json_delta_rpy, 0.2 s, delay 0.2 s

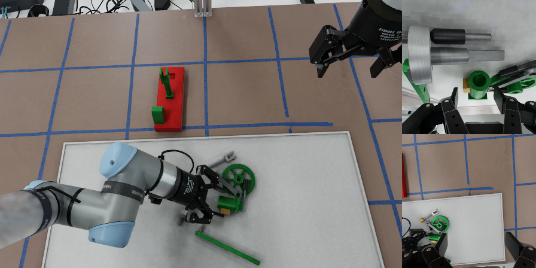R 474 -250 362, 3 -2 -100, -7 -100 2, 88. L 314 -34 44, -17 -70 -69, 97 -24 1, 59. Camera 176 -4 792, 41 2 -91, -2 -100 -4

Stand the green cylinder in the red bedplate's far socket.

{"left": {"position": {"x": -0.9, "y": -1.2, "z": -1.6}}}
